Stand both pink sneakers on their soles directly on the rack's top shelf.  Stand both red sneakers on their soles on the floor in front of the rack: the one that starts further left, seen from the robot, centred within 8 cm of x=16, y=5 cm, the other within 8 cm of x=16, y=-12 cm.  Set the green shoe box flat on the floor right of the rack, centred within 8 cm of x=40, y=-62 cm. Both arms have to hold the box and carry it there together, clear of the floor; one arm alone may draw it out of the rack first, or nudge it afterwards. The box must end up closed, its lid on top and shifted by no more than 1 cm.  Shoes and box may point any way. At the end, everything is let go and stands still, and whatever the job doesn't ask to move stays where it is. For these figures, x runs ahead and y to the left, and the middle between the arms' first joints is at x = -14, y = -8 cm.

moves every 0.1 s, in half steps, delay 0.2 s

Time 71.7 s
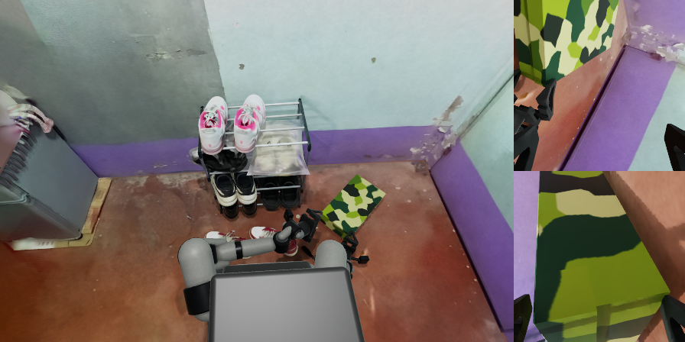C557 R606844371535530589482595476089e553762282 L559785368569551551525416549090e449742319

R481438445486502507500
R482416453490500505500
R489444473
R495490484e478498491
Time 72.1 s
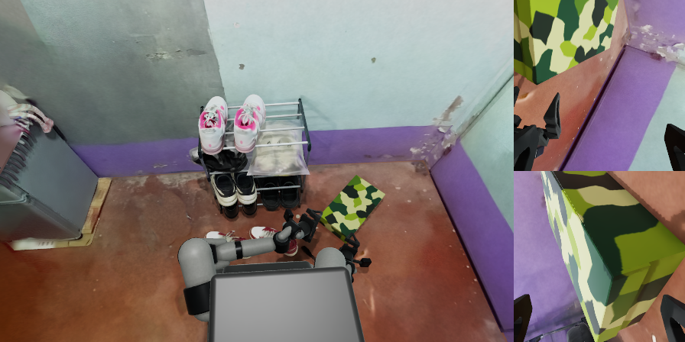C557 R603831364534540585479592466089e544763269 L559785367569551551525417549090e449742319

R497512488e486500503
R499510490
R496506496
R498504496
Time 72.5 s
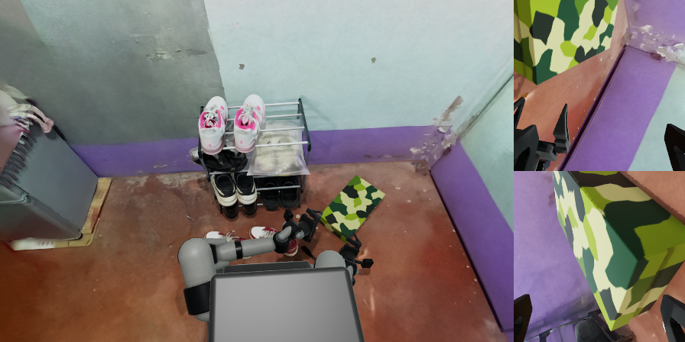C557 R603828362534540585478591466089e541763265 L559785367569551551525417549090e449742319

R498504496
R498504498
hold
hold
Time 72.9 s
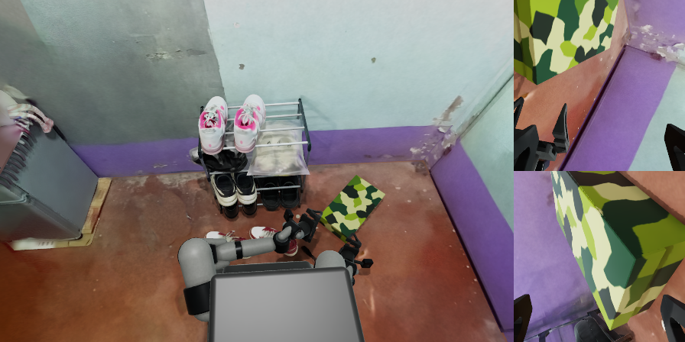C557 R602829362534540585477591466089e540763265 L559785367569551551525417549090e449742319

hold
hold
hold
hold
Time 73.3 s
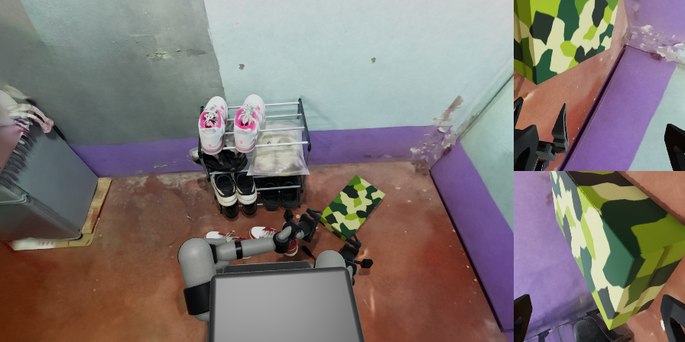C557 R602829362534540585477591466089e540763265 L559785367569551551525417549090e449742319

hold
hold
hold
hold
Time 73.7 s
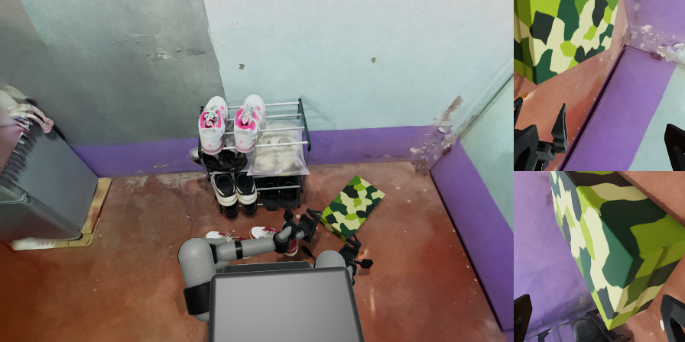C557 R602829362534541585477591466089e540763265 L559785367569551551525417549090e449742319

hold
hold
hold
hold
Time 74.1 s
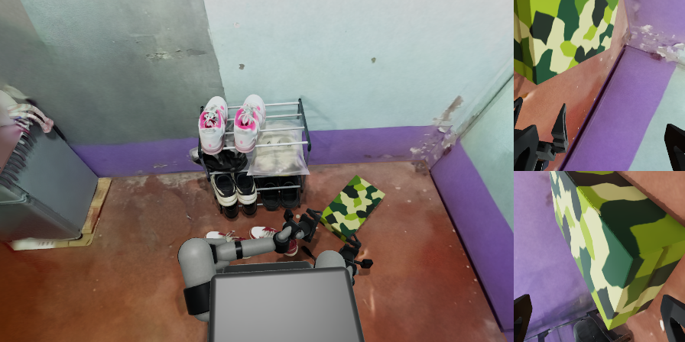C557 R602829362534541585477591465089e540763265 L559785367569551551525417549090e449742319

done
